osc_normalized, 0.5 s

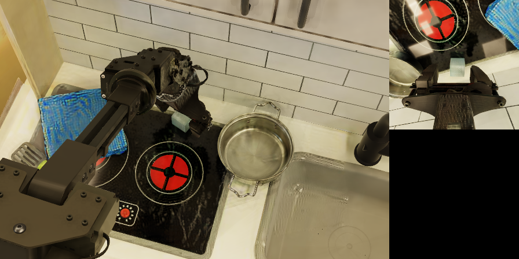R 384 -30 41, 20 -11 -97, 36 93 -3, 51. Camera -8 -163 795, 44 13 -89, 28 -96 0

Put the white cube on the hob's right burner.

[0.004, 0.003, 0.002, 0.000, 0.000, 0.000, -0.79]
